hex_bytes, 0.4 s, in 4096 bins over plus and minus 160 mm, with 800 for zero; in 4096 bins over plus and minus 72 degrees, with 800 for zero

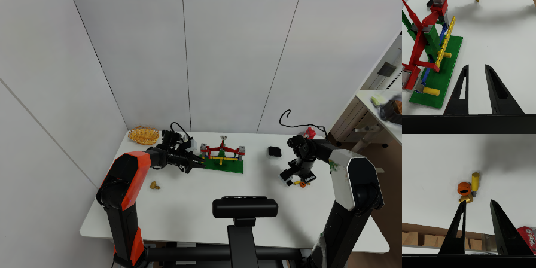R 443 707 427, 26 96 11, -36 -1 93, 28. L 5 626 443, 92 39 4, 4 0 -100, 21. Camera 773, 0 71 70, 100 1 0

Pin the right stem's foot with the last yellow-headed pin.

847807A1080F7F67F6AFA800800800800800800C54
